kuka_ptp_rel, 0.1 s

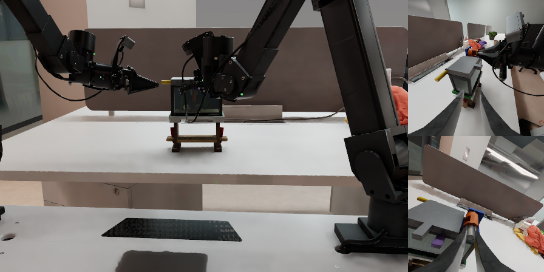R joints 41 110 57 55 36 -22, 454 -36 199, 100 9 0, 9 -93 36, 13. L joints -4 100 57 22 59 22, 420 114 181, 38 -91 -18, -92 -38 -2, 29. Camera -474 -85 264, 97 8 -23, 8 -100 0

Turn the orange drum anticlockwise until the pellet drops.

R: PTP_REL {A1 -0.04, A2 -0.08, A3 -0.05, A4 -0.05, A5 -0.08, A6 -2.94}
R: GRIP(0.0)
L: GRIP(29.8)
